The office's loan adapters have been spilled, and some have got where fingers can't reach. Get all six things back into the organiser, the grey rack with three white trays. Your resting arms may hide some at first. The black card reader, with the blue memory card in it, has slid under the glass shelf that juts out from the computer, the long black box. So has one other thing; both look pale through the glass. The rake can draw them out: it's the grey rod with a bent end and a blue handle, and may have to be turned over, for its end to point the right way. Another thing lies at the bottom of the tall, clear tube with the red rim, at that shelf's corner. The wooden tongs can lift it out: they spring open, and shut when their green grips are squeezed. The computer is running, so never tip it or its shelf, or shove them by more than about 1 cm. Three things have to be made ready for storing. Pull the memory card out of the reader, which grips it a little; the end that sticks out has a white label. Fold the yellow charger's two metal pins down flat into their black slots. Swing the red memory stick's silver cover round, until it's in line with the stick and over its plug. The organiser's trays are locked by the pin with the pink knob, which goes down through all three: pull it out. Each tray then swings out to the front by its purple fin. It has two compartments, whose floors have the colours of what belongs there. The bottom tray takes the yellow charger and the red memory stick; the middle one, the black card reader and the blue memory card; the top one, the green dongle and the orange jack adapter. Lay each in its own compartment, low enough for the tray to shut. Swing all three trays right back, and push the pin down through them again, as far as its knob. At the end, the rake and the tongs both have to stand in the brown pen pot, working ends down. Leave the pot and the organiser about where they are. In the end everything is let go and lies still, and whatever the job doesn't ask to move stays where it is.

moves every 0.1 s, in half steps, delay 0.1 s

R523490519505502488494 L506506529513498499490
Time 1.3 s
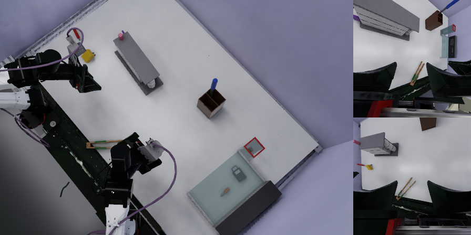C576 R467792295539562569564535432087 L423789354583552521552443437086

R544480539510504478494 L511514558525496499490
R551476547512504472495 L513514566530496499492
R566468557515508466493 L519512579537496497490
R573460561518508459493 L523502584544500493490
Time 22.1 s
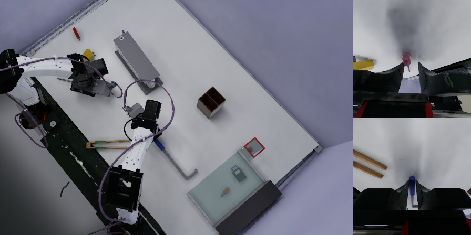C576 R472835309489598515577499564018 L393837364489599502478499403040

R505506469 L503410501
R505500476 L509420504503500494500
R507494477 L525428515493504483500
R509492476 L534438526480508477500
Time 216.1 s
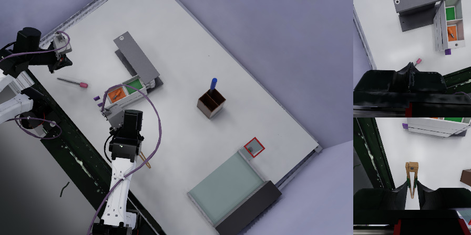C576 R454795301472587542583500556025 L395797375570565528538499407000

R565428515540550505490
R570432517539552503490
R574432519538552501490
R580432518538554498490
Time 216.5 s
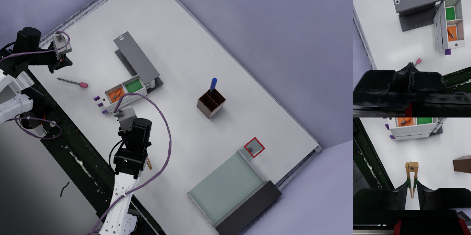C576 R462788301481579558593497536025 L395797375570565528538499407000

R585430518540556497490
R586428517541556495490
R589426517541558495490
R591422516543558494490
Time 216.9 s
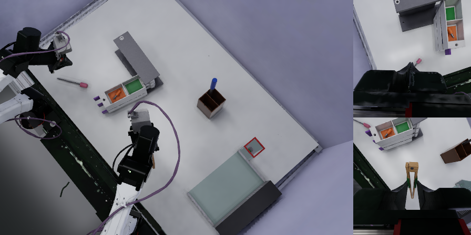C576 R472783302496571570599494512025 L395797375570565528538499407000

R592422515543558494490
R593422513543558494490
R595418512544558493490
R595418512544560493490
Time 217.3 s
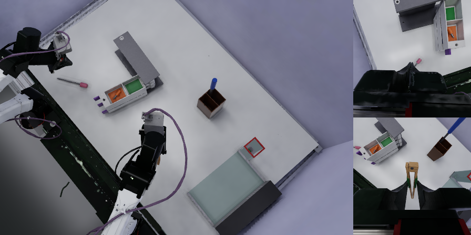C576 R482778303514562577599494487025 L395797375570565528538499407000

R596416509546560492490
R598416505546560492490
R600416501546560492490
R601416499543562486490
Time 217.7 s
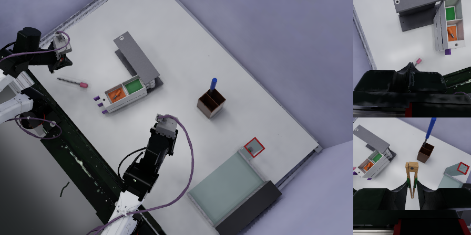C576 R493773304532553578593497463025 L395797375570565528538499407000

R598416498539562479490
R596420497534564475490
R596428494530566473490
R600434492528566472490
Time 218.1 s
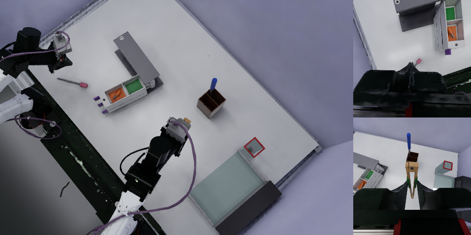C576 R504767304554542573581497441025 L395797375570565528538499407000

R595434493527566470490
R595432488527566470490
R594430487528566469490
R594426482528566469490
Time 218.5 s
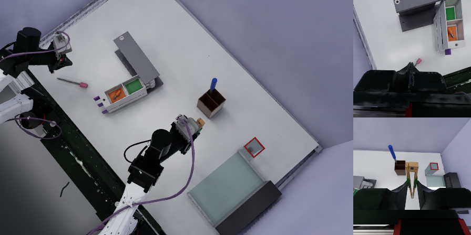C576 R515766305575534557563492423025 L395797375570565528538499407000

R593420480530568468490
R590416480532568467490
R589408478535568465490
R587402474537566464490
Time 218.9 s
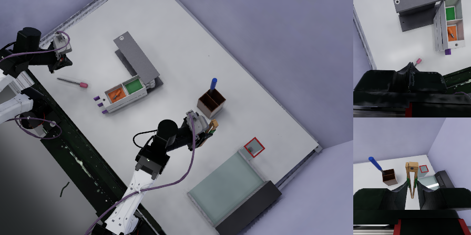C576 R527767305590526536540487409025 L395797375570565528538499407000

R585400471537568464490
R586404466534568466490
R591410461530570468490
R595418453525570471490
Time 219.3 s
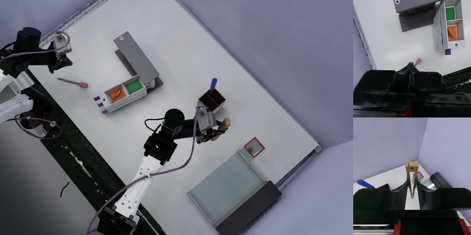C576 R538763306598513514516491402025 L395797375570565528538499407000

R596426451521570476490
R593432450517570481490
R590440447516568484490
R587446447512568486490
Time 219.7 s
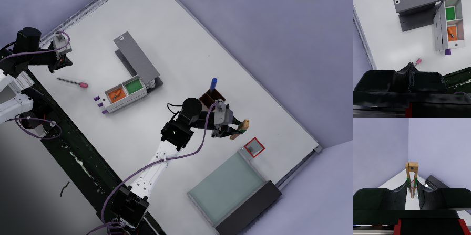C576 R553759305599505487487494401025 L395797375570565528538499407000

R582456445510568489490
R575466447508566490490
R562478447506562494490
R536484451502550496490
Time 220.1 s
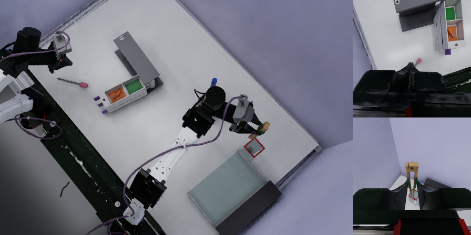C576 R568757302592501461461499408025 L395797375570565528538499407000

R519492457502536496490
R505498460502524496490
R501496467506516494490
R502502468506514494490
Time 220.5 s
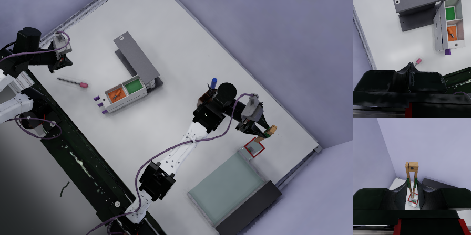C576 R572759300586500449449498414025 L395797375570565528538499407000

R503506470505512497490
R502496471507512496490
R502492471506512494490
R500496472506512494490
